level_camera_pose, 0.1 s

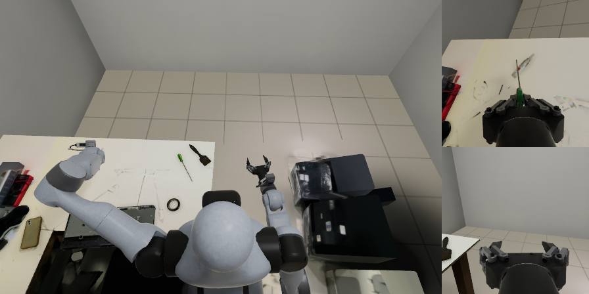R 182 1143 691, -17 23 96, 98 0 18, 90. L -709 1120 640, -47 80 36, 88 38 29, 15. Camera 1266, -1 83 55, 100 1 0
R546786423483523596598500518090 L323780410453580536588538529015

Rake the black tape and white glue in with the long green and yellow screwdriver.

L321784411454581537588538528000
